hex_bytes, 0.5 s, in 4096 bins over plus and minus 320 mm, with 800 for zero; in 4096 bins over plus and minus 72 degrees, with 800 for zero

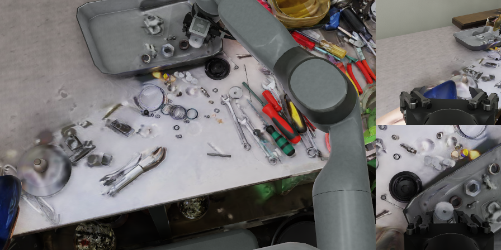R 24 1117 664, -10 98 19, -94 -15 29, 41. L -477 913 112, 13 56 82, 99 2 -17, 89. Camera 1166, 0 94 35, 100 0 0

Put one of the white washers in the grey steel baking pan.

7FE7F7829802803803FFF800800800800800800000
